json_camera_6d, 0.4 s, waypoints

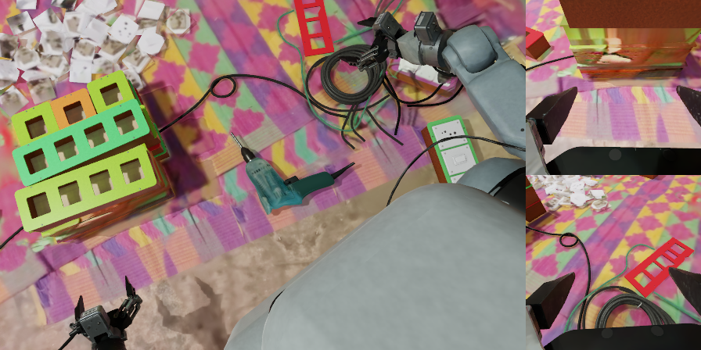R 207 -327 1076, -70 -27 66, 48 -86 15, 101. L -345 240 962, -34 -62 71, 91 -40 9, 101. Camera 1216, 0 -20 -98
{"right": {"position": [0.207, -0.327, 1.076], "rotation": [-0.531, -0.424, -0.734, 0.481, -0.864, 0.151], "gripper": 0.101}, "left": {"position": [-0.345, 0.240, 0.962], "rotation": [-0.228, -0.676, -0.701, 0.914, -0.396, 0.085], "gripper": 0.101}}

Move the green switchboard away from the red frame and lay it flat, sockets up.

{"right": {"position": [0.241, -0.294, 1.076], "rotation": [-0.521, -0.483, -0.704, 0.565, -0.813, 0.140], "gripper": 0.101}, "left": {"position": [-0.345, 0.240, 0.962], "rotation": [-0.228, -0.676, -0.701, 0.914, -0.396, 0.085], "gripper": 0.101}}
